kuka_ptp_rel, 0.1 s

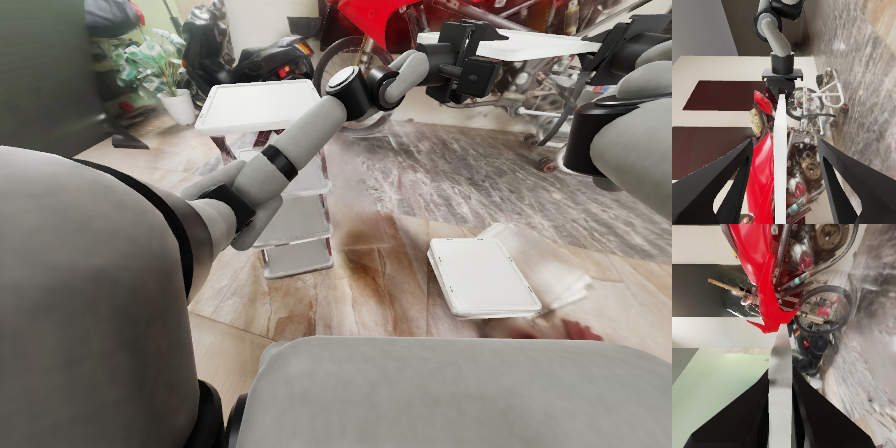R joints -75 1 97 -58 37 72 16, 662 -444 660, 99 12 0, 0 0 -100, 16. L joints -47 12 -32 -102 -29 -22 -30, 534 -196 655, 24 -97 0, -1 0 -100, 60. Torso joints 16. Base. Camera 64 58 738, 70 2 -71, 2 -100 -1

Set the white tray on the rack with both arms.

R: GRIP(0.0)
L: GRIP(60.1)
SET_base({forward -1.8, left 4.6, turn_left 0.50})
